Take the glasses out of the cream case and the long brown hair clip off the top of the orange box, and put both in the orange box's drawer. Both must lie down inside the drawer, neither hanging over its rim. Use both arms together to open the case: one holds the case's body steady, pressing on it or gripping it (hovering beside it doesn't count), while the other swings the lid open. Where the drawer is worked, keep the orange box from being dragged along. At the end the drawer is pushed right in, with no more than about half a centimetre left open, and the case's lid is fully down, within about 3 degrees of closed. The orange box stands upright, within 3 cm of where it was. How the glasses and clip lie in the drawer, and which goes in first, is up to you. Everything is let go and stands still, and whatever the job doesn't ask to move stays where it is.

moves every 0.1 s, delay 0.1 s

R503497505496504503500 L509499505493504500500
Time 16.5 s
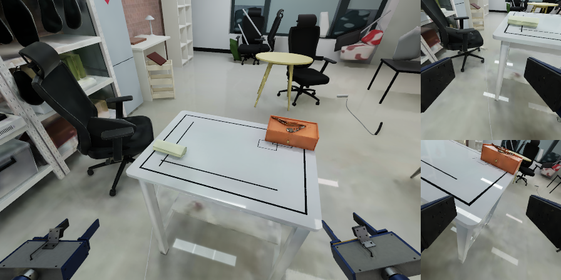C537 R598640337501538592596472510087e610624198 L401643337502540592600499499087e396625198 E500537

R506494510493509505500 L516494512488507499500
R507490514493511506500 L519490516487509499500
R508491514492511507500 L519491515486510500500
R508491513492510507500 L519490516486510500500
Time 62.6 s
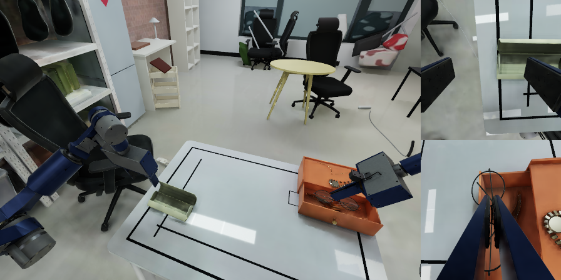C537 R601635354444581516537507593003e620612290 L442637375511597522591499459087e397598309 E500537

R521499499e518491498 L503498504
R512499500 L502499502
R509500500 L502499502
R510500499 L502499502
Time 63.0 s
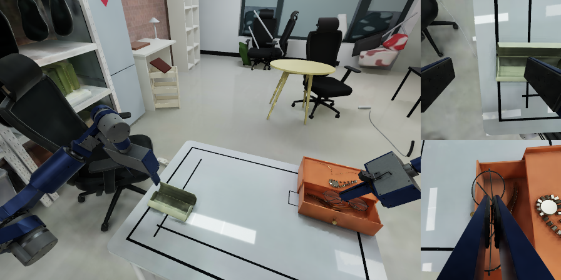C537 R607635354444582515537508593003e625609289 L443637376511597522591499459087e398597310 E500537

R511500499 L501498502
R509500500 L501499502
R507500500 L502499501
R505499500 L501499501
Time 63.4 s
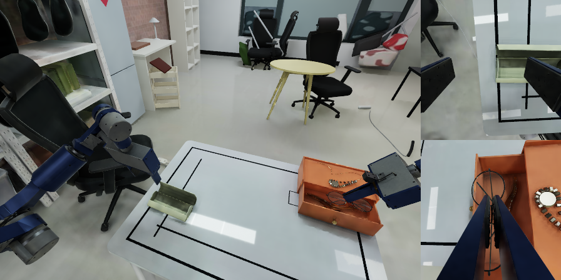C537 R611635353444582515536508593003e626609289 L443637377511597523591499459087e398596310 E500537

R505499500 L501499501
R505500500
R505500500 L501499501
R504500500
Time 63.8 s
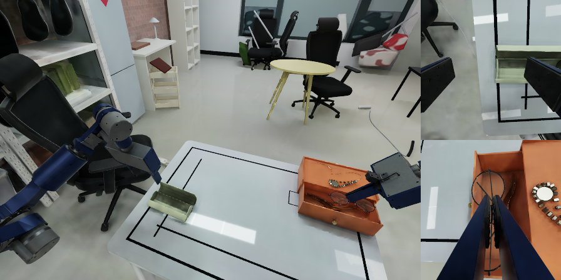C537 R613635353444582515536508593003e628608289 L444637377511597522591499459087e398596310 E500537

hold
hold
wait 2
R500513501 L509503511
R501527501 L517506522
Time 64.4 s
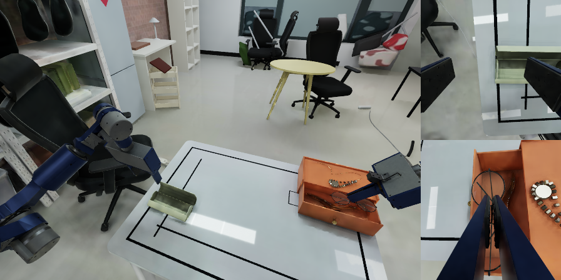C537 R614636354444582516536507593003e628609288 L445637379510597522591499460087e401594311 E500537

R501533500 L520506526
R501533500 L520506526
R501529500 L513511515
R500525500 L505517505
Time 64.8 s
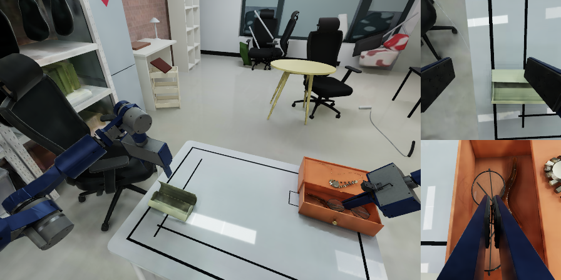C537 R615649354444581516537507593003e627612285 L453640389511597524591499459087e408590314 E500537

R500516500 L501521501
R500509499 L500522500
R500504499500499500514 L499515497
R500502500500499500508 L498510495
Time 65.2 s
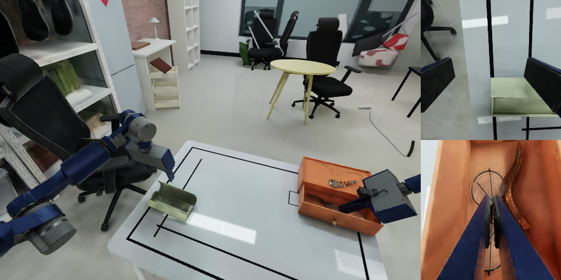C537 R615654354444581515536507593011e626613283 L452649389511597523591499459087e408593312 E500537

L495502489502500499500
L493496485503500499500
R501485500 L491497484503500499500
R501470499 L492498485503500498500
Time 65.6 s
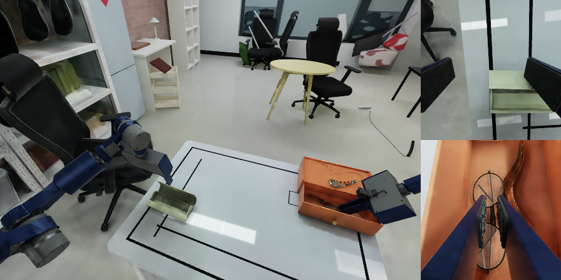C537 R614653354444582515536508593012e627613284 L451647384513595527591499459087e403599309 E500537

R501471500 L494500488502500499500
R502472500 L494502488503500499500
R502467499 L494502487504500499500
R502472500 L494503489
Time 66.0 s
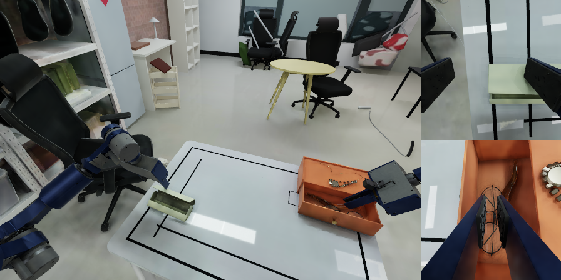C537 R615640354444582515536508593012e628609287 L448647379515594532591500459087e398606304 E500537

R501487500 L494506488502500499500
R500497500 L493508485504500498500
L489501481504500498500
L486490480503500498500
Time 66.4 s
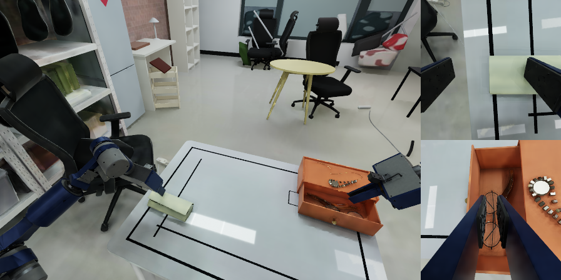C537 R615636354444582515535507593012e629607288 L445649372517592536591499458087e393611298 E500537

L491493488
L492494490501500500500
L491491488502500499500
L491491488502499499500
